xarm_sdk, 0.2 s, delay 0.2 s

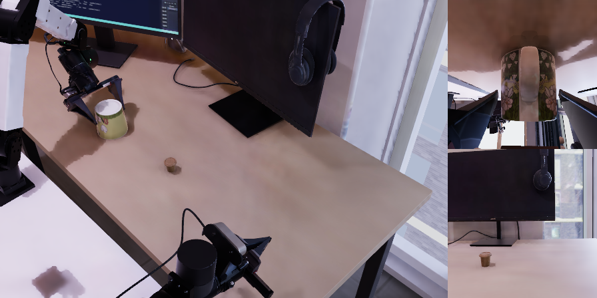R 298 5 55, -1 -76 -65, 100 -1 0, 86. Camera -254 -951 862, 54 52 -66, 69 -72 -1
arm.set_servo_cartesian([298.1, 4.6, 55.3, -179.7, 49.4, 89.6])
arm.set_gripper_position(843)

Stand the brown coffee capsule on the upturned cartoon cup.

arm.set_servo_cartesian([297.4, -71.4, 82.6, -179.7, 29.3, 83.2])
arm.set_gripper_position(549)
